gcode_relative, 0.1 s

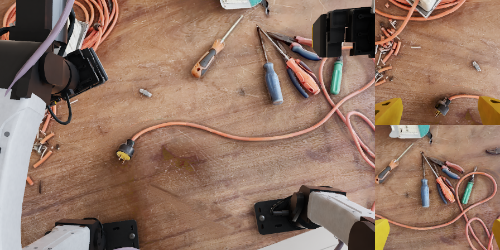R 274 -279 313, 47 -1 -88, -3 -100 -1, 94. L 292 190 213, 29 5 -96, 32 -94 5, 66. Camera 47 15 814, 22 -3 -97, -13 -99 0

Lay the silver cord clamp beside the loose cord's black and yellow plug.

T2 G91 G1 X2.9 Y-8.5 Z-11.2 A-0.5 B1.1 C2.6 S59.4
